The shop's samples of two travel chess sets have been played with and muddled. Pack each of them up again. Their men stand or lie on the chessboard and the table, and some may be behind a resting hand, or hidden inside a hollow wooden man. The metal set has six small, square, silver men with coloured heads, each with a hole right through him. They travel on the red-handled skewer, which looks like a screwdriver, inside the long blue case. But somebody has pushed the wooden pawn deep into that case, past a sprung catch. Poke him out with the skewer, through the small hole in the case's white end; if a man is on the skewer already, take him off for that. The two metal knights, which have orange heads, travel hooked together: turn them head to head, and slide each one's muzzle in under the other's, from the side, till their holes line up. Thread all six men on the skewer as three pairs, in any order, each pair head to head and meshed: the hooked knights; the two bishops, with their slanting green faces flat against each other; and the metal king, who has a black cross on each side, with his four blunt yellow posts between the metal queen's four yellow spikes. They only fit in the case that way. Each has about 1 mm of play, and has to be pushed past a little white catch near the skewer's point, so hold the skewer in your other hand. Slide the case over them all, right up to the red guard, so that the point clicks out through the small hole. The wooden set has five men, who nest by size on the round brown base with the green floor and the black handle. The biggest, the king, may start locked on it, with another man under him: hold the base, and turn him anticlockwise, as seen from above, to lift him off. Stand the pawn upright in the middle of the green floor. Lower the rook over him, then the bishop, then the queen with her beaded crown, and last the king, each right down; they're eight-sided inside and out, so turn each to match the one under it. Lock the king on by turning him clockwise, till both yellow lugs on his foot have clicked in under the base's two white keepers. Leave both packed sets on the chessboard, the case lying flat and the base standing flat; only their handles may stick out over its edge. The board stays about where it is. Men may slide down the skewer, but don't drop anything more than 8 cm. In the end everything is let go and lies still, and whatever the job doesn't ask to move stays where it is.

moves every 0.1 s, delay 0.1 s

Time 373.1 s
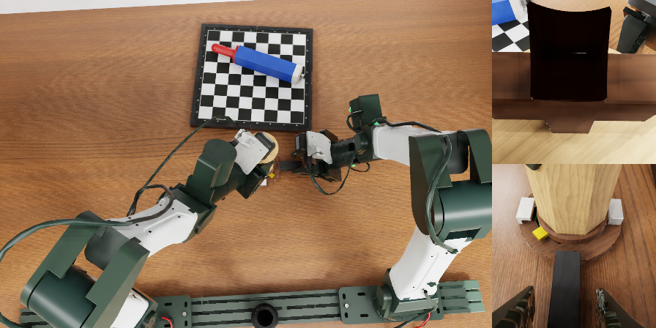C571 R519722323419558500498498600040 L503708324559555559570502428053

R496509500498502499500 L498505499
R497508499497502499500 L499505499
R499506499497502499500 L499505499
R500503500497502499500 L499505499
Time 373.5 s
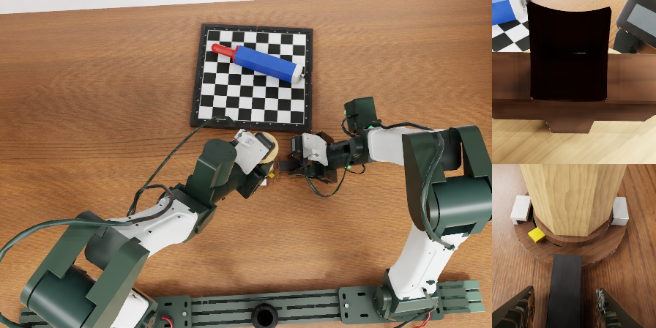C571 R518724322418558500498498600040 L503708324559555559570502428053

R501502500 L498505499
L498505499
L498505499
L498504499
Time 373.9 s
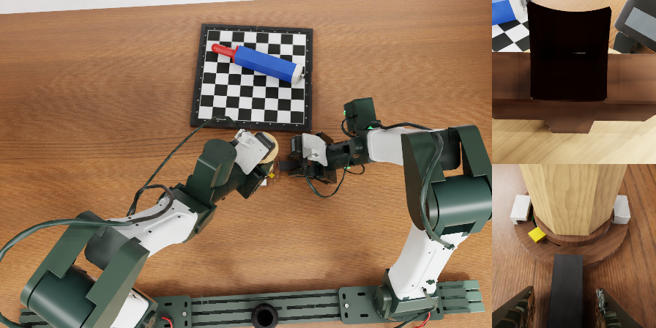C571 R518725322418558500499499600040 L503708324559555559570502428053

L498504499
L498504499
L498504499
L499504500
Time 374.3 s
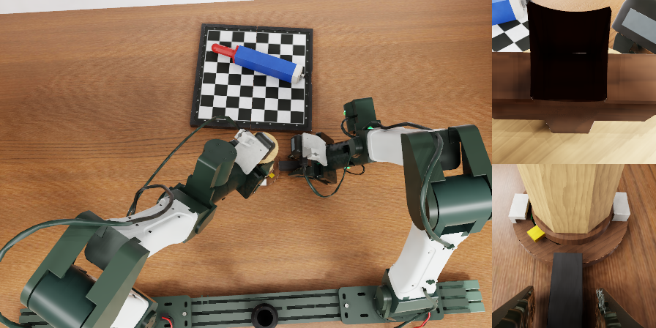C571 R518725322419558500500500600040 L503708324559555559570502428053

L499504499
L499504499
L498503499
L499503498
L499503499
L499502499
L499503499
L500502498
L500502498
L499502499
L499502499
L499502499
L499502499
L499502499
R500500500500500500460 L500502499
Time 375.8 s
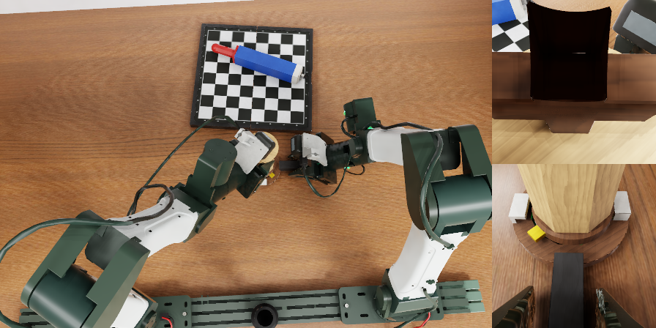C571 R518725322419559500500500600040 L504708324559555559570501429053

R500500500500500500460 L500502499
R500500500500500500483 L499502499
R500500500500500500483 L499502499
R500500500500500500483 L499502499
L500502499
L500502499
L497502498
L494503497
L493504495
L491505494
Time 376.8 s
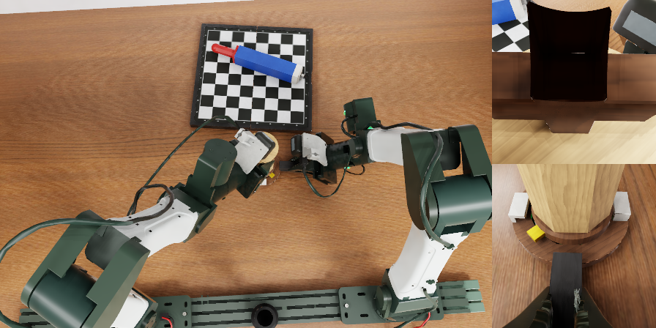C571 R518725323419559500500500600018 L504708324559555559570501429053

L491506494
L493502496
L493503495
L493503496
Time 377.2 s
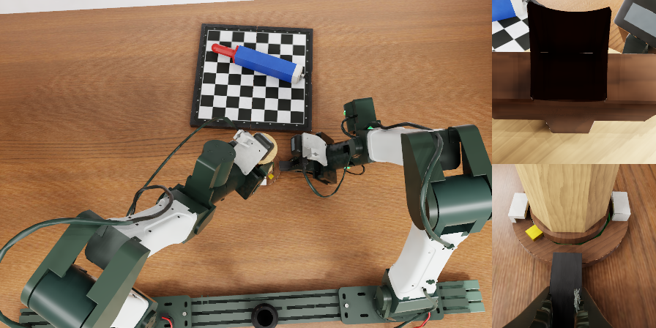C571 R518725323419559500500500600018 L503708324559555559570501429053

L493503496
L493503495
L494502497
L495502498
L497502499
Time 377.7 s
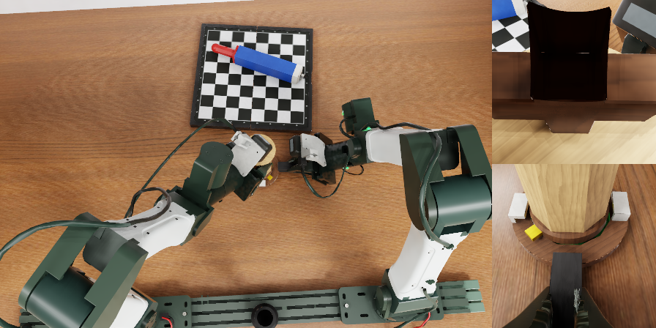C571 R517725322419559499499500600018 L502708323560555559570500429053

R501500501 L498502499
R502500502 L498501499
R502500502 L498501499
R502500502
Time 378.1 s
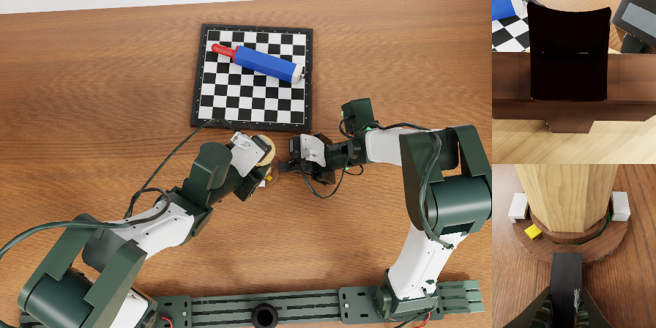C571 R517725322419558499499500600018 L502708323560555558570500428053

R502500502
R502500502
R502500502
R502500502
R502500502
R502500502
R502500502
R501500502 L501501501
R501500502 L503501502
R501500502 L504501503
R501500502 L505501504
R501500502 L505501504
R501500502 L505501504
R501500501 L505501504
L505501504
L505501504
L505501504
L505501504
L504501504
L504501504
L505501504
L504501503
